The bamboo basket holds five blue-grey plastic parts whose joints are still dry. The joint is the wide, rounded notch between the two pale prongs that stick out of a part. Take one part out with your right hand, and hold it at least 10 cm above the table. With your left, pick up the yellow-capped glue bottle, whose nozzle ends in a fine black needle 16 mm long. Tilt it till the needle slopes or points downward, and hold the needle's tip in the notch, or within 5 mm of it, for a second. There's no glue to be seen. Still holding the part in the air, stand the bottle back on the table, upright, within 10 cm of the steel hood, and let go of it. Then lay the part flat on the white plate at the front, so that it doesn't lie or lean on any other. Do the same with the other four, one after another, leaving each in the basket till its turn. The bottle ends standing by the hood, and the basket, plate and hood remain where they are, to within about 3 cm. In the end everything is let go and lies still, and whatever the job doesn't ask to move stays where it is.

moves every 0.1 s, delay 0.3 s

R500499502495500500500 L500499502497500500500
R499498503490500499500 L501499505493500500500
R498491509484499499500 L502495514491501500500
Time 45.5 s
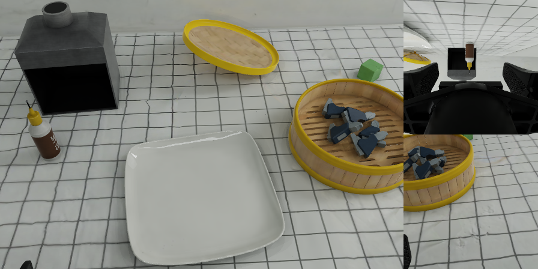C548 R592602295500539592600504498100 L438602294491539592401504488100

R497484514481497498500 L503489523492502500500
R495476525479497497500 L504483536498502499500
R494471532479496495500 L505480546502503498500
R491467543480495494500 L505481554507503498500
R491466550481496493500 L505482558510503498500
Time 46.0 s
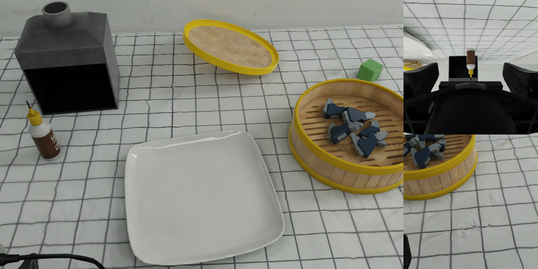C548 R591599298499555583600503499100 L438602299492550586401501490100

R488477555480496491473 L503490558510502498488
R486488557479496490473 L501497557510501498488
R484504557477496490485 L498507553509500499494
R483514557477497489500 L496513551508499499500
R481525557478497488500 L494520548507498500500
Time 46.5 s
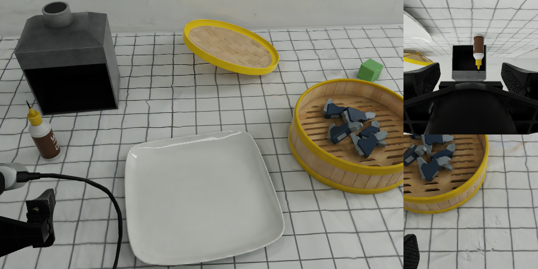C548 R586585317500576565600495506082 L440598319497545589400504495092

R480530557479498487500 L493524546507498500500
R480533558482499487500 L492526544509498501500
R480533557484500487500 L492526543510498502500
R485527545489501490500 L493520535509498502500
R489520534493501492500 L493514527508498502500
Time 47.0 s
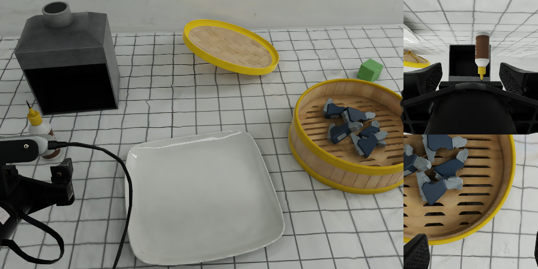C548 R577593342511592538598483514073 L439608338498540592400505496089

R496510518496501495500 L495507516506498501500
R500503508498501497500 L497502508504498500500
R502499501 L497499503
R502498500 L498499502
R502499499 L498500502
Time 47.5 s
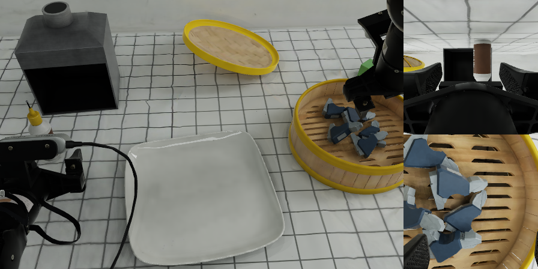C548 R571603359520594526595475517073 L438616349496532595400502495089

R502499500 L498500502
hold
hold
hold
hold
